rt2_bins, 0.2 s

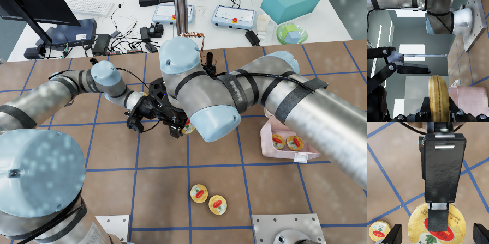R 421 1 247, -1 0 -100, 88 -47 0, 88. L 427 13 239, -47 -88 0, 0 0 -100, 22. Camera 183 -16 789, 41 4 -91, -2 -100 -5

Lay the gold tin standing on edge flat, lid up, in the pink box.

0 128 128 126 128 128 128 1 128 128 128 128 128 128 255
